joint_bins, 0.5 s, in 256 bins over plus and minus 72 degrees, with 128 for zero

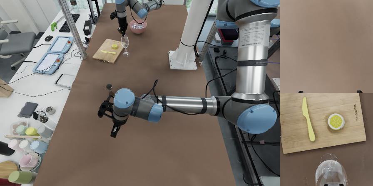R joints 45 -35 85 -105 119 81, 570 -76 229, 0 0 -100, -44 -90 0, 22. L joints -92 -85 -96 -106 -134 4, 505 823 262, 21 1 -98, -25 -97 -6, 88. Camera 373 1104 1015, 2 -56 -83, -100 -4 0

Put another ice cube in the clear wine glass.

128 128 128 128 128 128 0 128 128 128 128 128 128 255
